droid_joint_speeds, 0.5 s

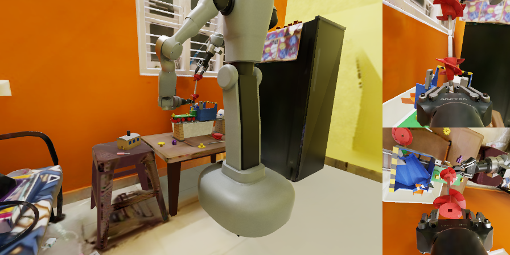R joints 4 56 -58 119 -41 15 -63, 395 52 505, 27 42 -87, -27 90 34, 52. L joints 63 -44 23 -62 -54 -42 54, 343 121 302, 32 -94 -9, -93 -33 14, 10. Camera -814 885 450, 81 -53 -25, -54 -84 1

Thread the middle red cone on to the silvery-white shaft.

[0.06, -0.03, 0.05, 0.01, 0.10, 0.04, -0.03, 0.88, 0.00, 0.00, 0.00, 0.00, 0.00, 0.00, 0.00, 1.00]
